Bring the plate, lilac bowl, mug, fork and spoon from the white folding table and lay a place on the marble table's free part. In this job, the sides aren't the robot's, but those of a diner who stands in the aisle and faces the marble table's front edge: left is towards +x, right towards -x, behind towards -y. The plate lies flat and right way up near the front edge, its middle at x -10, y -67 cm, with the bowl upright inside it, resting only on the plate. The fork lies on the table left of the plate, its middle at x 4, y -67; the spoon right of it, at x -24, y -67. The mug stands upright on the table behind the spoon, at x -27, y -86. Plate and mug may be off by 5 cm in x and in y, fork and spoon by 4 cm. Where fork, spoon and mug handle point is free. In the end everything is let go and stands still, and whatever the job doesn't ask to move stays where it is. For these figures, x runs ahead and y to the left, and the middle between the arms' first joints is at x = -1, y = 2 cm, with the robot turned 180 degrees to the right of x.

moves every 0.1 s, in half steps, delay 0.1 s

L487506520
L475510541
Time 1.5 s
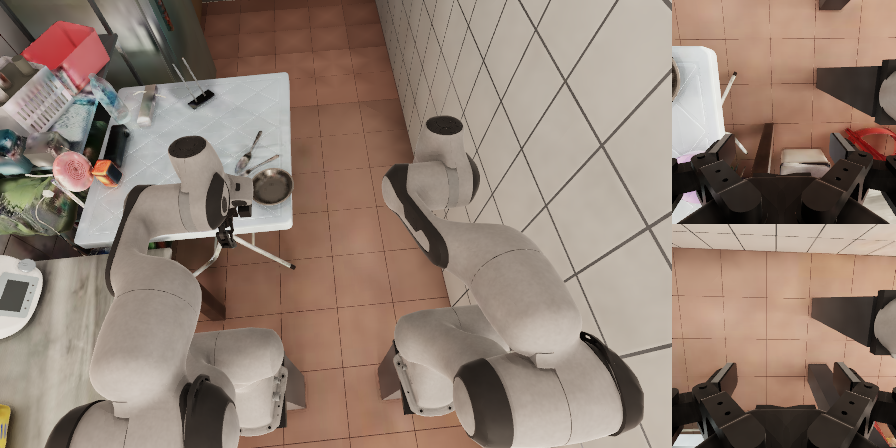C561 R551715373502600495513495401085e563628259 L427714363500600499509499400085e439627247

L448520581500504500488
L425530614498508499488
L403540641497516501482
L393548658496522500490
L389554667496528500482
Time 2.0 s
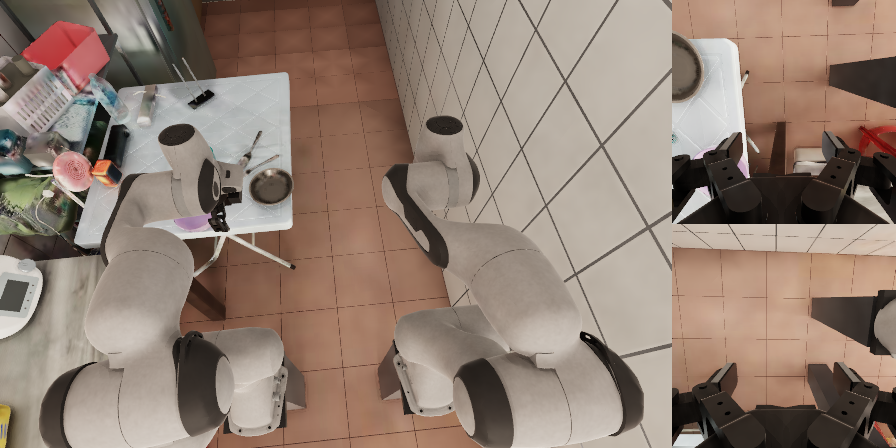C561 R551715373502600495513495401085e563628259 L419716377500600502506502400068e436623261

L389554674496532500491
L389556674496534500482
L393554676497534501491
L397556676498534499483
L399558677500534496491
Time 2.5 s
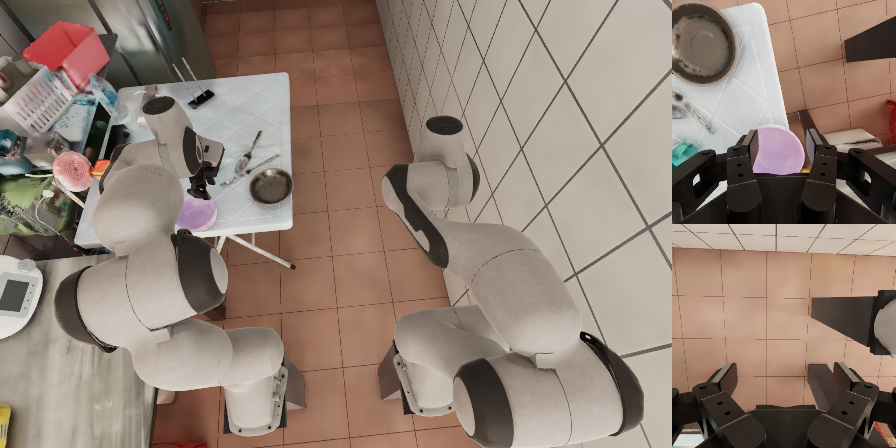C561 R551715373502600495513495401085e563628259 L399724405500600502488502401044e430622295

L399562677498534495492
L399566677498534495500
L401570674498532495500
L404574671497530494500
L412576662498526492500
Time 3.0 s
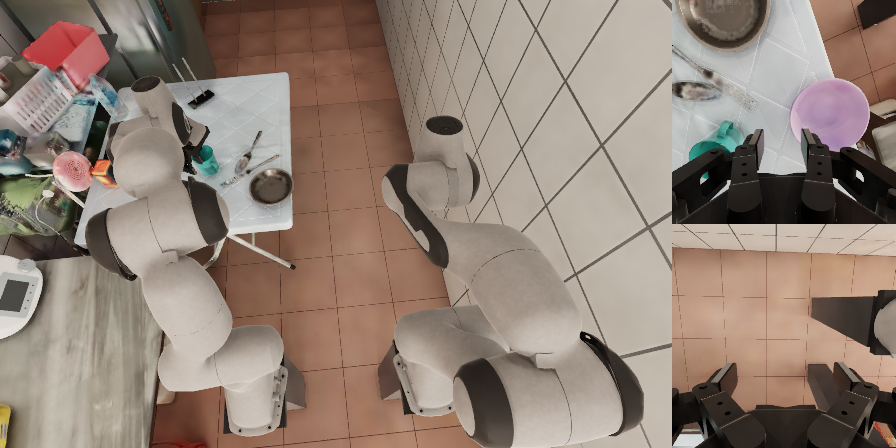C561 R551715373502600495513495401085e563628259 L381733434500600503469503405035e423634325

L419576654498520492500
L434570630498514492500
L446562609499510493500
L469542576499508493500
L486524550499506493500
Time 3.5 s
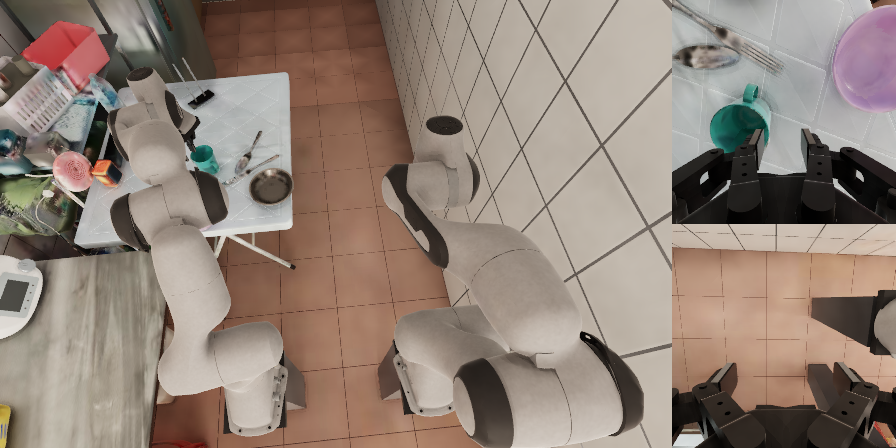C561 R551715373502600495513495401085e563628259 L367745455501600502461502408035e414655345

L498510529499504493500
L503502515499504493500
L504500509499504493500
L504502505499504493500
L503504504501502494500
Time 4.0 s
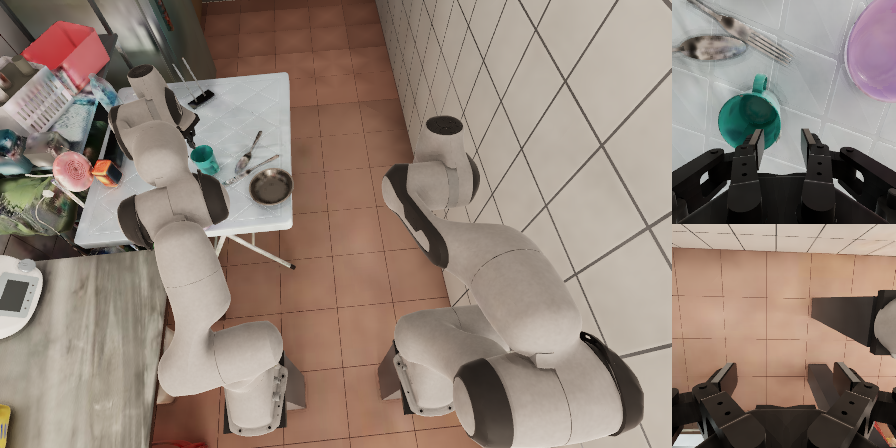C561 R551715373502600495513495401085e563628259 L366747460501600502459503409035e412663350

L502506501
L503506499
L503504499
hold
hold
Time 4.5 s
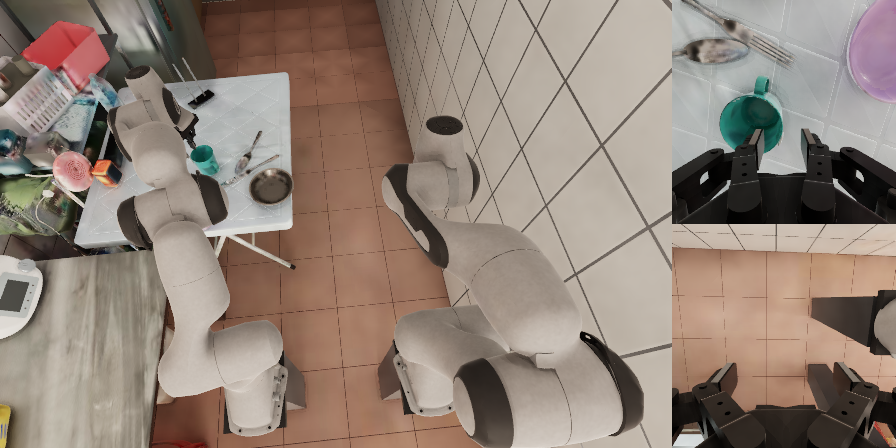C561 R551715373502600495513495401085e563628259 L366748460504600502459504409035e411664350

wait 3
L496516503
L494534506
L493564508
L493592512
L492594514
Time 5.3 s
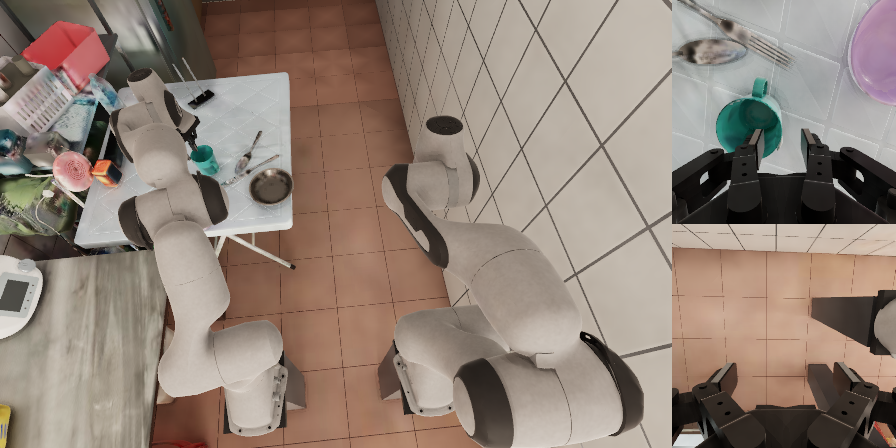C561 R551715373502600495513495401085e563628259 L366752460504600501459503409035e411665351

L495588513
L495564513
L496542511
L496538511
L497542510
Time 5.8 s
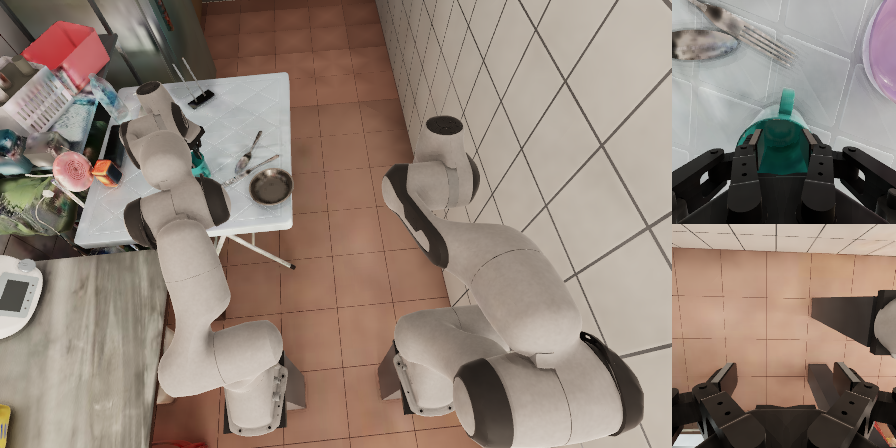C561 R551715373502600495513495401085e563628259 L366762460504600501459503409035e410670353

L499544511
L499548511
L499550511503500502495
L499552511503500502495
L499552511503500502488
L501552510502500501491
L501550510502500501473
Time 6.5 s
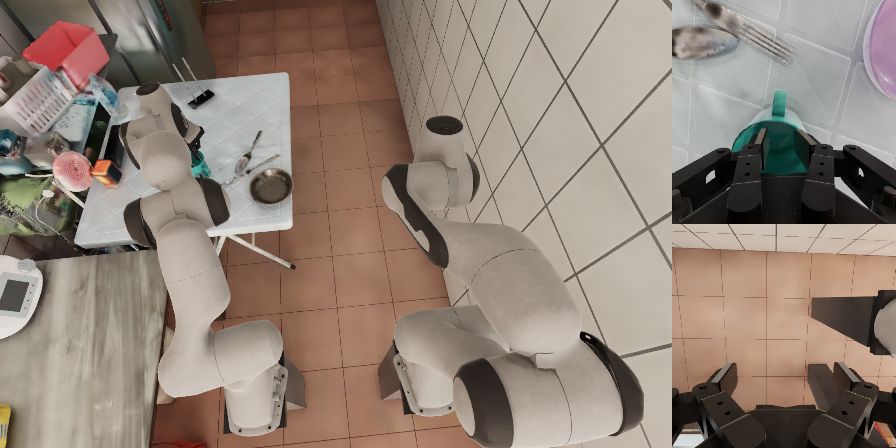C561 R551715373502600495513495401085e563628259 L365763460504600501459503409024e410671353

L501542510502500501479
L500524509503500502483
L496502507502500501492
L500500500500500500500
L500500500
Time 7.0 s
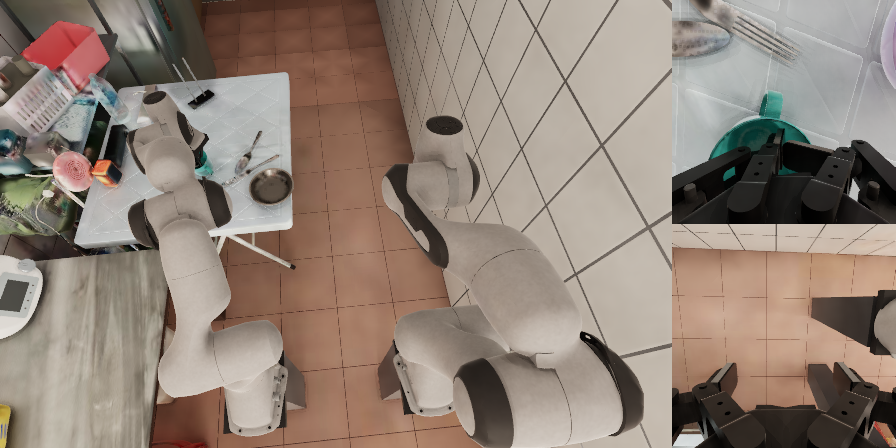C561 R551715373502600495513495401085e563628259 L366771461504600501459503409000e409675354

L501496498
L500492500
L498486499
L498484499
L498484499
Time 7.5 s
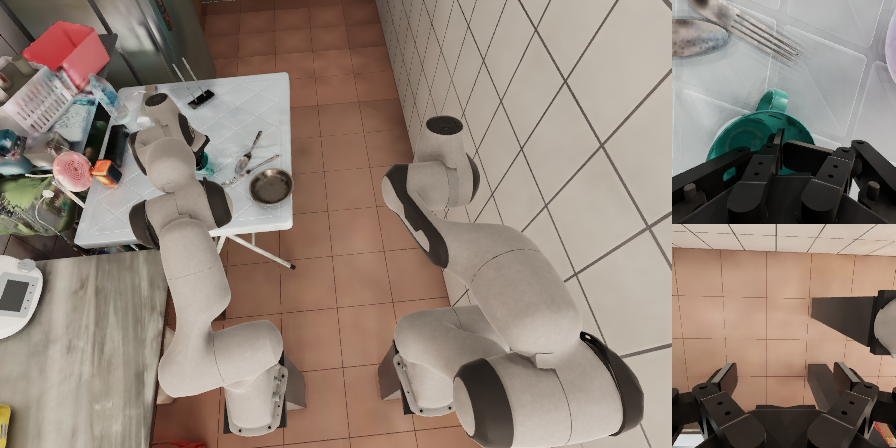C561 R551715373502600495513495401085e563628259 L366773461504600501459503409000e409676355

L497480501
L499476502
L498472503500500500514
L498470503
L499474502
L500474500497500498494
L501478498497500498492
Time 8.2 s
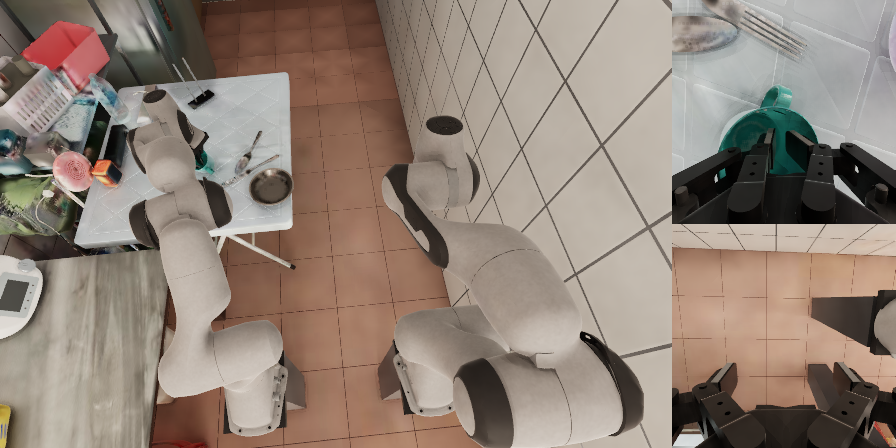C561 R551715373502600495513495401085e563628259 L365770463503600503459504409013e409676355

L501480498497500498495
L499478502
L500478504
L500480504
L499480506
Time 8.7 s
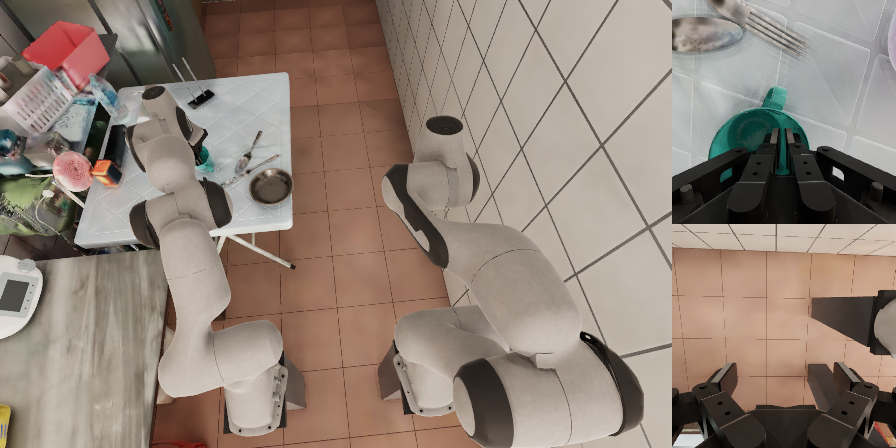C561 R551715373502600495513495401085e563628259 L365768465503600503458504409006e409677355

L499480506
L497482505
L499480506
L498480508494498499494
L499482506494496499514
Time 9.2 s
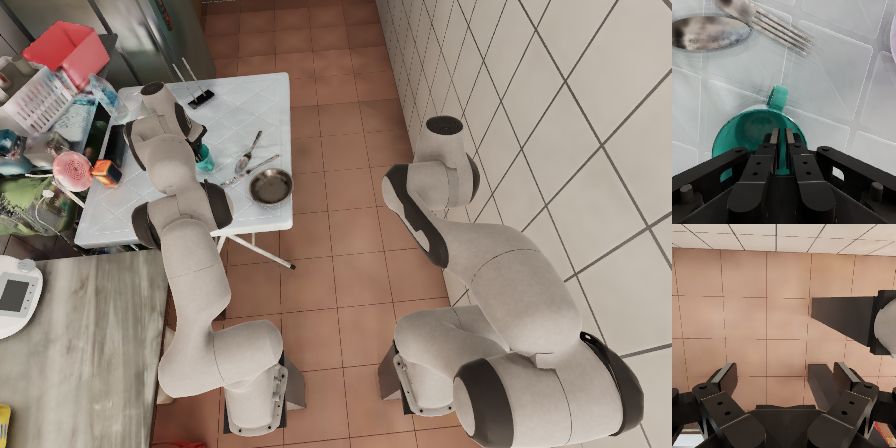C561 R551715373502600495513495401085e563628259 L365766467504600503458504410005e409680356

L498482508
L496482507497496501505
L497484505
L498484503496494500492
L498486499496494500500
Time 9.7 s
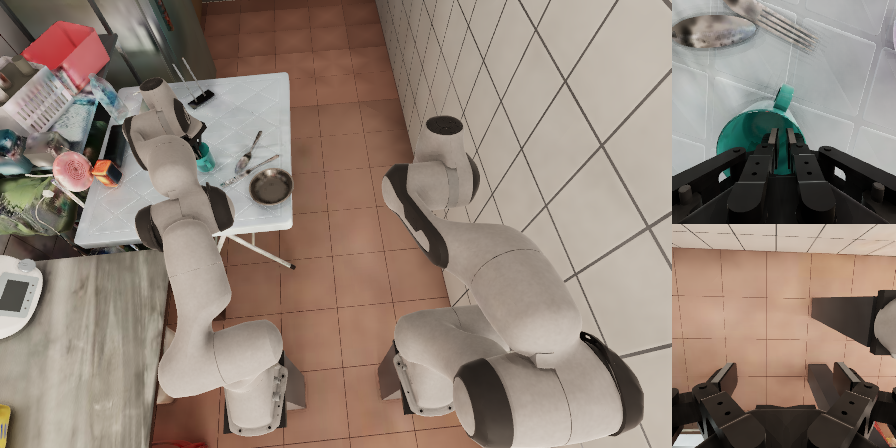C561 R551715373502600495513495401085e563628259 L365764469504600503457504410008e408684357

L498488499496494500500
L497490496496494500500
L499490493496494500500
L499490493496494500500
L502490492496494500500
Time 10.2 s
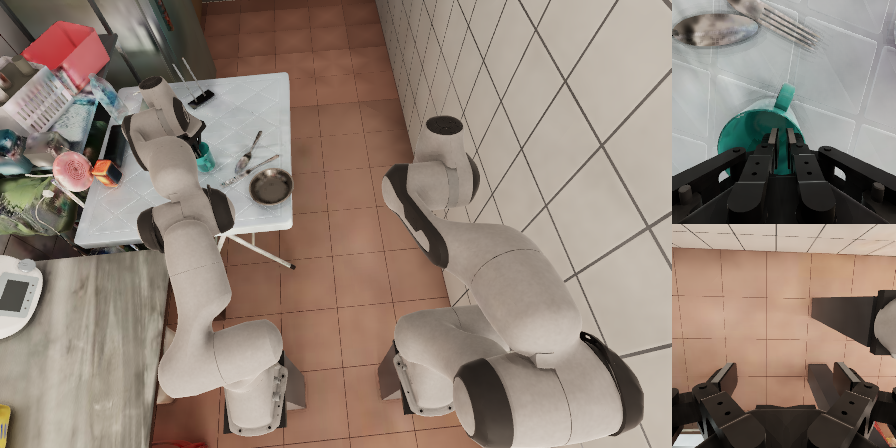C561 R551715373502600495513495401085e563628259 L365764469504600503457504410008e407687357

L501490494
L500492496
L499496497
hold
hold
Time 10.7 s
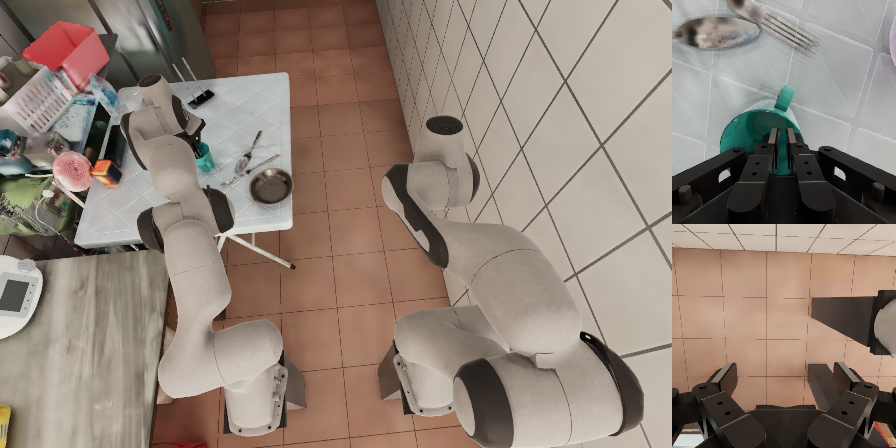C561 R551715373502600495513495401085e563628259 L365762469505600501459503409008e407687357

hold
hold
hold
hold
hold
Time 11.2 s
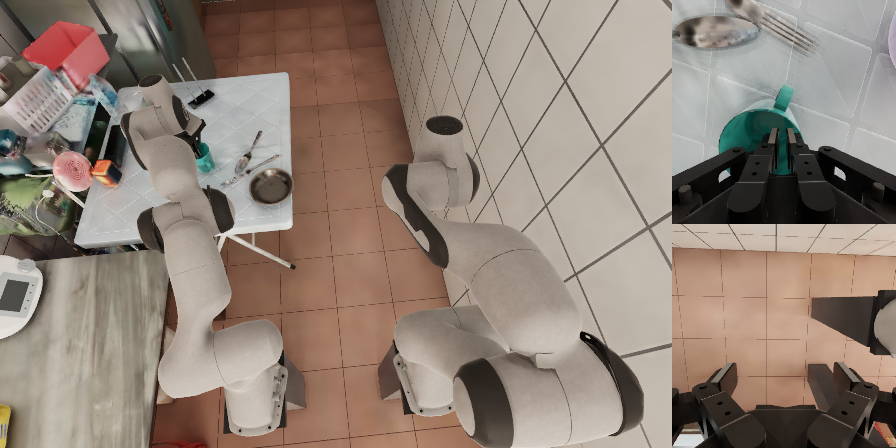C561 R551715373502600495513495401085e563628259 L365763469504600501459503409008e407687357

L498488499
L500478500
L500462500
L501448498
L498442492500494500500
L496442486500488500500
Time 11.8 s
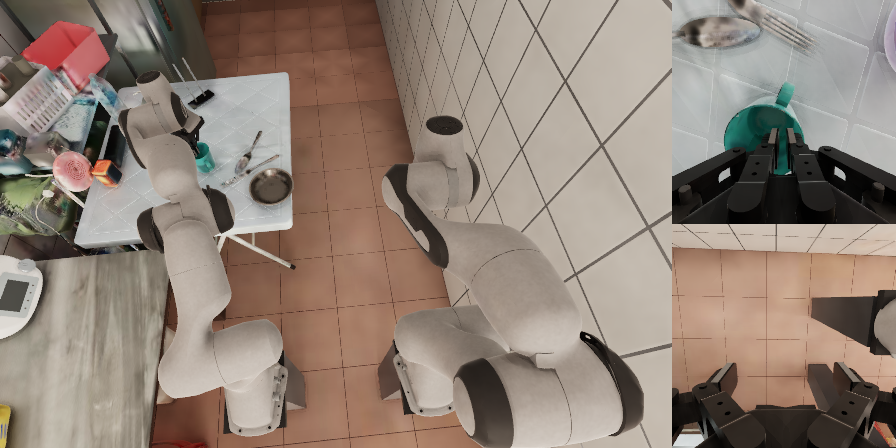C561 R551715373502600495513495401085e563628259 L365759469504600501459503409008e407687357

L492450477500482500500
L490458469498478499500
L490468465498478499518
L490476465497478501518
L496484470500484500523
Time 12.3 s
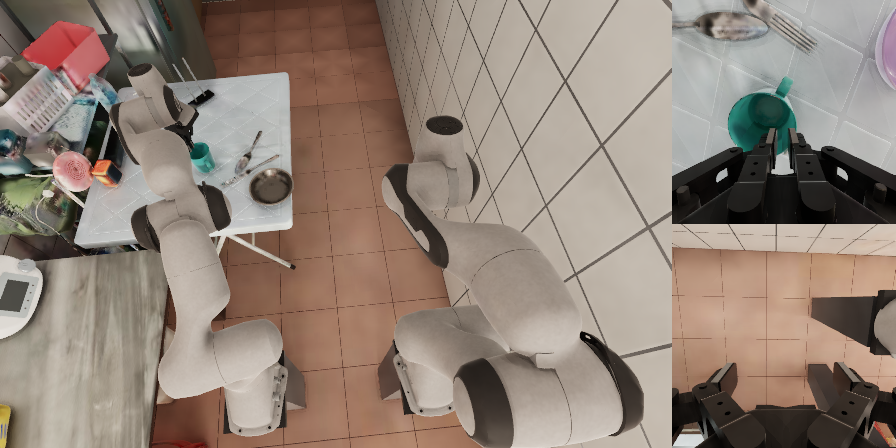C561 R551715373502600495513495401085e563628259 L362752468503600502470503405016e407682356

L499490477500490500514
L504492481500494500506
L503494486
L504494489
L503492490
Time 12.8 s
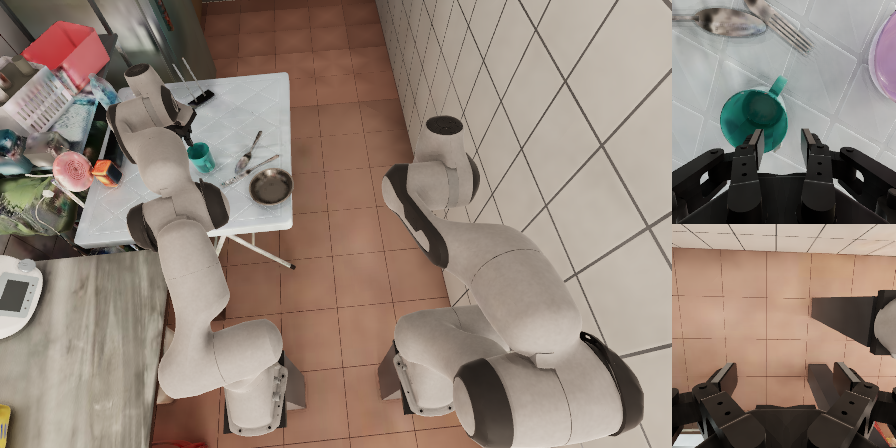C561 R551715373502600495513495401085e563628259 L361751466503600502475503403035e407677354

L505496487
L507506483
L508520482
L509528484496500495500
L506528490
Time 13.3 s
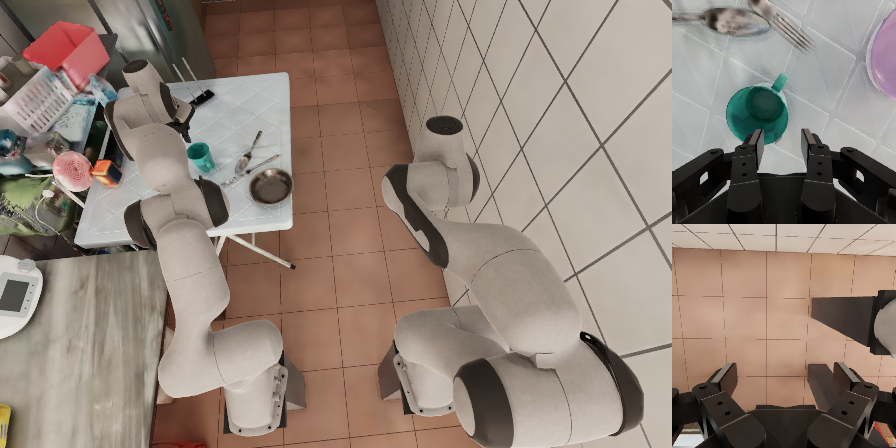C561 R551715373502600495513495401085e563628259 L361747465502600503475504403035e408673353

L503518495
L500506500
L500496504
L499492506
L499494506
